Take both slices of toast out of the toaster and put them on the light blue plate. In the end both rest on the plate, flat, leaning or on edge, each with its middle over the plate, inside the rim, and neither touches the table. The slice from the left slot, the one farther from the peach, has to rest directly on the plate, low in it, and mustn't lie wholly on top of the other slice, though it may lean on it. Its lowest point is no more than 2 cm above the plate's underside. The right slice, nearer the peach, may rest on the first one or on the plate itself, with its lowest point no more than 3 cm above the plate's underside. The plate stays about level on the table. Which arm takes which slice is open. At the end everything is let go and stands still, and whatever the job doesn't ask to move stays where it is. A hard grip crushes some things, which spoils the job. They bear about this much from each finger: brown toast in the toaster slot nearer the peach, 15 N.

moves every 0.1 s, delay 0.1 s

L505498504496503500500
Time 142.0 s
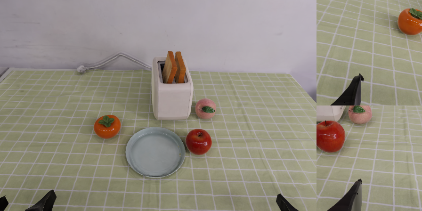C543 R578600293488538592599497514100 L438599291504543590598479505100

L510496507492505500500
L525488518492512499495
L538480529493518499495
L548475537498520498494
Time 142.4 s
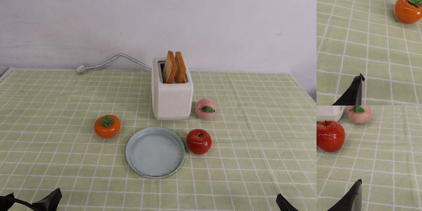C543 R578600293488538592599497514100 L444599295513554583598480497096

L551474541501520498494
L552476543505517499494
L552477543507514500494
L551478544509511501494
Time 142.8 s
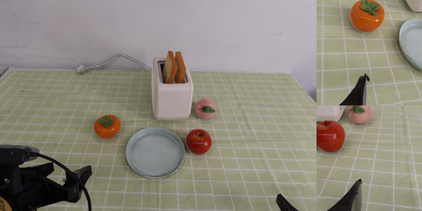C543 R578600293488538592599497514100 L460593307531554578595479477089

L551478545511508501494
L550480546512504503494
L548481546513500504494
L545484547513497506494
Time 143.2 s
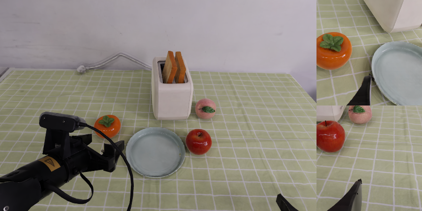C543 R578600293488538592599497514100 L480588324535547581594486467080

L545484547514495507494
L545486547515492507494
L544487547515490508494
L543489547515487507494
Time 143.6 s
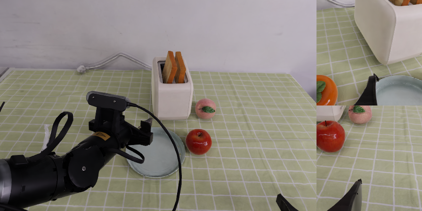C543 R578600293488538592599497514100 L494585338527538589596497472073

L543489547515485507494
L540491544514484506494
L536492541512483505494
L529494533510484503494
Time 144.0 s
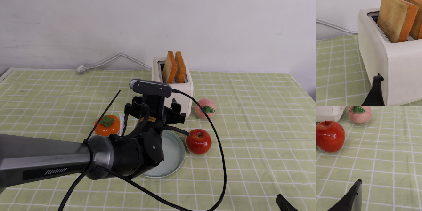C543 R578600293488538592599497514100 L508583354510525596599508488065

L524496527508485501494
L516497517506489500494
L511497511504492500494
L506497504502496500494
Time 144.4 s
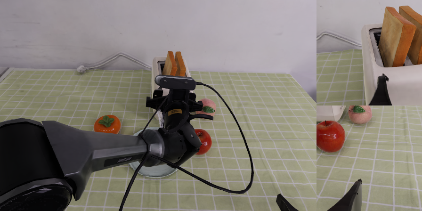C543 R578600293488538592599497514100 L515583362496518598600509502057

L503497501501498500494
L502498499501499500494
L502498498501500500494
L502498498501500500494
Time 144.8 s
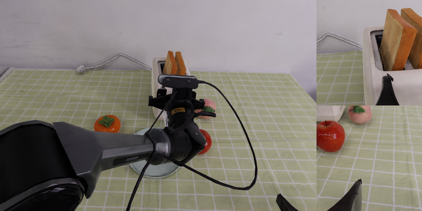C543 R578600293488538592599497514100 L515583362495517598600509504049

L503498498501500500494
L503498498501500500494
L503498498501500500494
L503498498501500500494
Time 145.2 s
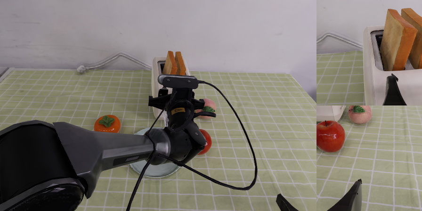C543 R578600293488538592599497514100 L515583362495517598600509504041

L503498498501500500494
L503498498501500500494
L502499499501500500494
L501499499500500500494
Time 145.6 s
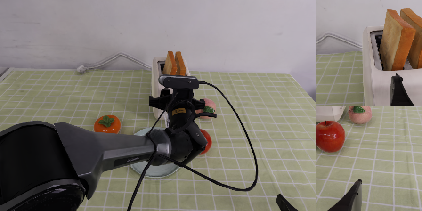C543 R578600293488538592599497514100 L515583362495517598600509504033

hold
hold
hold
hold
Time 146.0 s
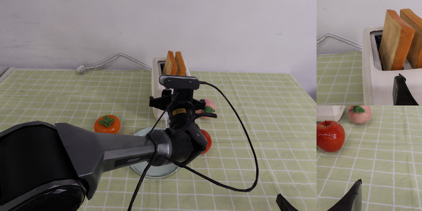C543 R578600293488538592599497514100 L516583362495517598600509504029

L499498507500499501500
L498498514500499503500
L497499524500498504500
L495501530499498505500
L495504531499498504500
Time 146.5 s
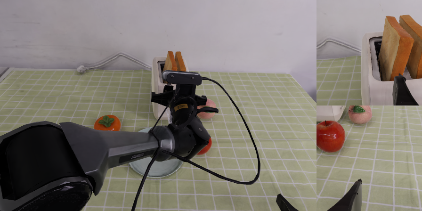C543 R578600293488538592599497514100 L516581369492515599599512507029

L496505529498500503500
L497505525
L498504523
L497505522
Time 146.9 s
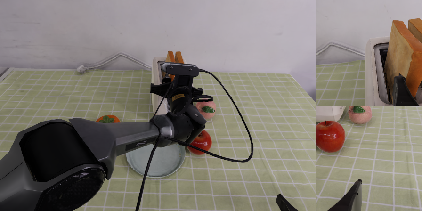C543 R578600293488538592599497514100 L515582376491515598599514507029

L497505522
L497505518499501500495
L498505515499501500495
L499504510499501500491
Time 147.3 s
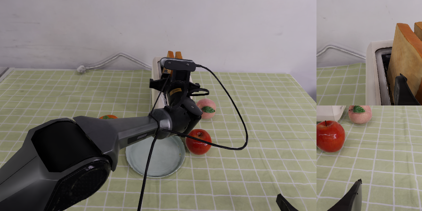C543 R578600293488538592599497514100 L514583381491515598599514507026

L499503507499501500491
L499503504499501500491
L499503504499501500491
L499503504499501500492
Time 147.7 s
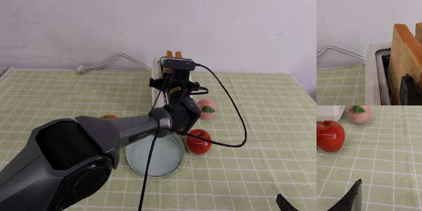C543 R578600293488538592599497514100 L514583382491515598599514507015

L499503503498501500493
L500503503498501500495
L500503503
L500503503
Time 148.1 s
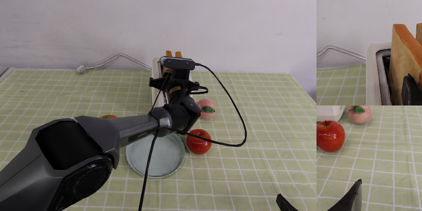C543 R578600293488538592599497514100 L514583382490515598599514507013

L500503503499501500506
L500503503
L500503503
L499503503
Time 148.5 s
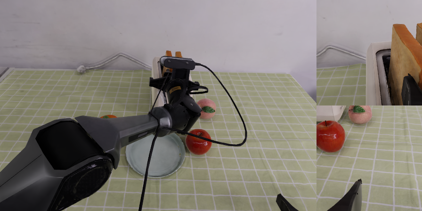C543 R578600293488538592599497514100 L514583382490516598599514507013

L499503503
L500503502
L499503502
L499503502
L500503502
L500503502
L500498502
L500492502
L500478502
L500465502
L500452501
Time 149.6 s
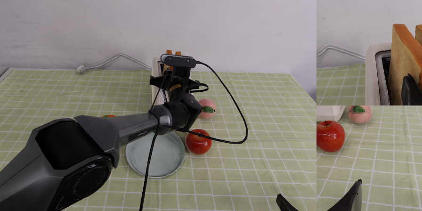C543 R578600293488538592599497514100 L515577383490517598599515507013

L500446501
L499448498
L499452496501502499500
L494461478500504502500
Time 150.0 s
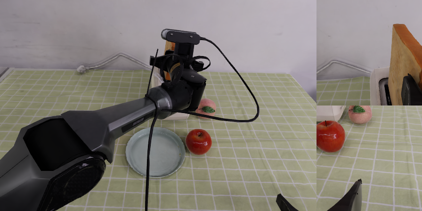C543 R578600293488538592599497514100 L514562382490517598599515507013

L491468461499507505500
L491480445502514517500
L493489436507521529500
L495499435512528536500
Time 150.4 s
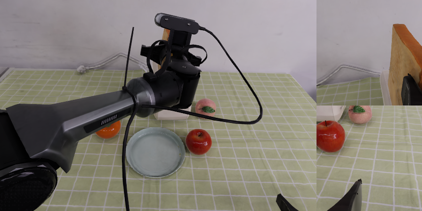C543 R578600293488538592599497514100 L509556365501514599593536494013

L496505435514532538500
L497512437514534537500
L497517438513534537500
L497527442512534538500
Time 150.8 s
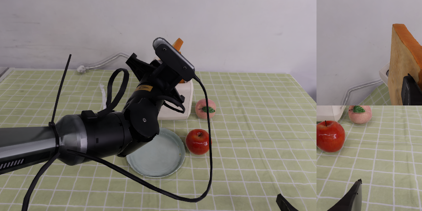C543 R578600293488538592599497514100 L508560345531508595567569472013

L495536445511533539500
L495548454509531540500
L495557460507529541500
L496563475504525541500
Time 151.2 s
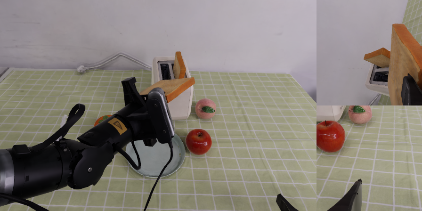C543 R578600293488538592599497514100 L506575329558519579517592465013

L495567486502522540500
L495563498500518535500
L495560505498514530500
L496548509497509522500
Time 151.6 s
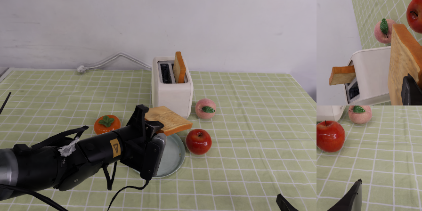C543 R578600293488538592599497514100 L504595325562544565470590468013

L496536511497506516500
L497524510498503509500
L497517507498501505500
L497510504498499502500
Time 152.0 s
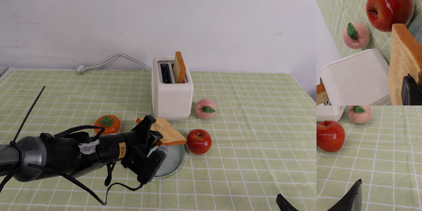C543 R578600293488538592599497514100 L504605328559554560456584469013

L497505503
L497502502
L497501502
L497502502
L497502502
L497502502
L497502502
L497502502
L497502502
L497502502
L497502502
L497502502
R497498503496498500500 L499507500499499501507
R493496506491497500500 L501511498
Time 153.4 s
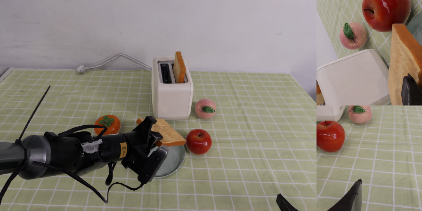C543 R577602293488541590599498514100 L504606329559554560455584468013

R482487519490493502495 L501518498
R472477531491489504495 L502522496
R464471542496488505494 L502521496499499499514
R461470546500489505494 L501517496
